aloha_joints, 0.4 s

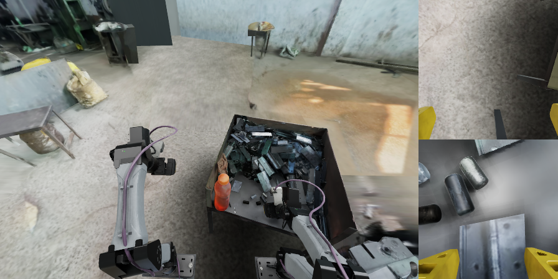R joints -7 60 23 -24 -6 -12, 235 -240 33, 49 5 -87, 11 -99 0, 53. L joints 12 78 97 -84 5 10, 273 275 294, 44 1 -90, 2 -100 0, 94. Camera -104 42 845, 70 4 -71, 4 -100 -2
[0.218, 1.354, 1.687, -1.462, 0.086, 0.176, 1.00, -0.127, 1.052, 0.395, -0.410, -0.110, -0.203, 0.56]

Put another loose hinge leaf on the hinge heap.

[0.218, 1.354, 1.687, -1.462, 0.086, 0.176, 1.00, -0.141, 1.215, 0.832, -0.604, -0.092, -0.142, 0.12]
